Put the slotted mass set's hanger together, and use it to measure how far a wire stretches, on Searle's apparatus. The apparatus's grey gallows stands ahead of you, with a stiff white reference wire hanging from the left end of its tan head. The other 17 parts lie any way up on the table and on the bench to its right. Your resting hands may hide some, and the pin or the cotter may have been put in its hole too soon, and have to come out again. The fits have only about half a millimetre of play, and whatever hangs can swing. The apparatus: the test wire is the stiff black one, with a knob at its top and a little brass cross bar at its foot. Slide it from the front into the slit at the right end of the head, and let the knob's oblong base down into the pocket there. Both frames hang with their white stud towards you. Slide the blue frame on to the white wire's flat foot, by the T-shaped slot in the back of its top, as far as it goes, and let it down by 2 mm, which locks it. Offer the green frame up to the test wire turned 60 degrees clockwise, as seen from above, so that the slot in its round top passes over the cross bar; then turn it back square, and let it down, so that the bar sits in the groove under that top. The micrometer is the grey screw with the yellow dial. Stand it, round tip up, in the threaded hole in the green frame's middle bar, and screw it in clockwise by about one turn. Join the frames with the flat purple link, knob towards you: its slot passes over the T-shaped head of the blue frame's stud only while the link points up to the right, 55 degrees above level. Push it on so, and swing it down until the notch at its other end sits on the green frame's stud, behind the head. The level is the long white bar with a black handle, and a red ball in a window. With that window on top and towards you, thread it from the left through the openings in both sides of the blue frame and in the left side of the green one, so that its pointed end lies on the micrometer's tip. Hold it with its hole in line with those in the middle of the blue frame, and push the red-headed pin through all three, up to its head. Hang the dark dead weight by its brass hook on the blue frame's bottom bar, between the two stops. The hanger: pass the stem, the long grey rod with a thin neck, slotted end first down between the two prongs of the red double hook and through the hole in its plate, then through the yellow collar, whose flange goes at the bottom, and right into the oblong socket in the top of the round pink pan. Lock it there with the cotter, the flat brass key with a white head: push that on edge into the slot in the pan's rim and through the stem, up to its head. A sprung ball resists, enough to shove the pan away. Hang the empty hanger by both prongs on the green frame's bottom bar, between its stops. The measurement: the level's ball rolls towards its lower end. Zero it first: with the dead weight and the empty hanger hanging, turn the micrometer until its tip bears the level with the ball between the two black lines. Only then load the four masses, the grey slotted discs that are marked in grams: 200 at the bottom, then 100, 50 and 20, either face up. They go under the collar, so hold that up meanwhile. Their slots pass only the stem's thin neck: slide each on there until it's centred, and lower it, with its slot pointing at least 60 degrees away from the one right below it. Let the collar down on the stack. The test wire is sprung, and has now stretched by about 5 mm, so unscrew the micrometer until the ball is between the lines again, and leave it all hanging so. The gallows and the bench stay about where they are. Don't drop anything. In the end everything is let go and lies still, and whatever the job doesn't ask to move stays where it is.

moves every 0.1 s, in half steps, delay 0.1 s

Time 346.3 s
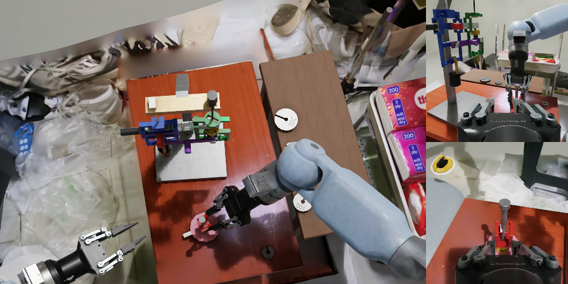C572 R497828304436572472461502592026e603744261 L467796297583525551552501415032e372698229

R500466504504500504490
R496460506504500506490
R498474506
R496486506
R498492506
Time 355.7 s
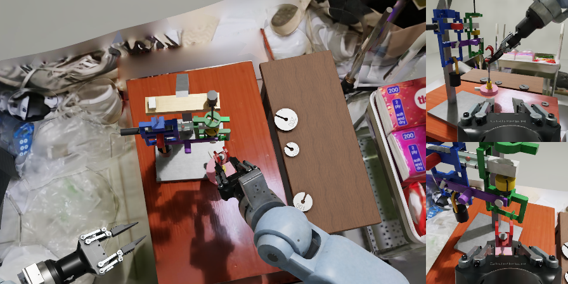C572 R507795335468571563589500545026e607748237 L467796297583525551552501415032e372698229

R493502509500510500490e488504527
R495502512502514498490
R488502507500514500490
R488502507500514500490e482506529
R493504509500514498490e487502539
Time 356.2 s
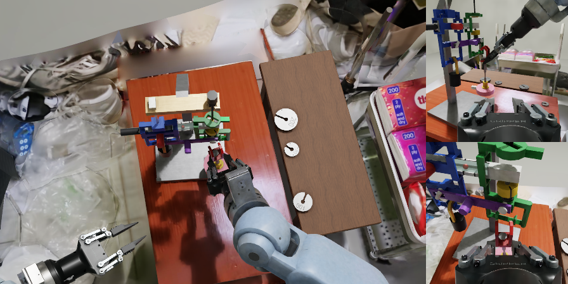C572 R504795337476571566594501534026e599752241 L467796297583525551552501415032e372698229

R491500515502512498490
R492502507502508500490
Re499498510
R504504500e507494512
R504502502
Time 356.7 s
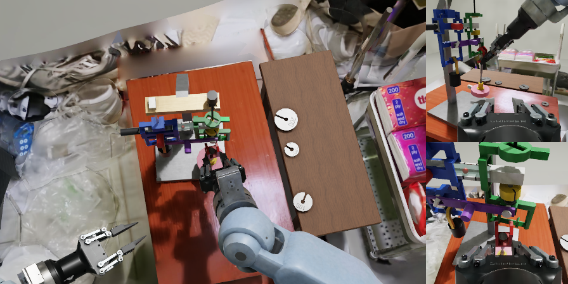C572 R503796338481571568596500527026e596753245 L467796297583525551552501415032e372698229

hold
hold
hold
hold
hold
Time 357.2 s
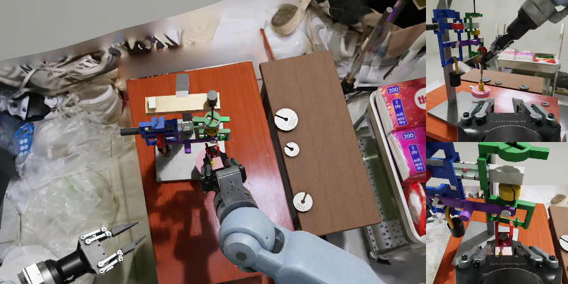C572 R503796338481571568596500527026e597752246 L467796297583525551552501415032e372698229

hold
hold
hold
hold
hold
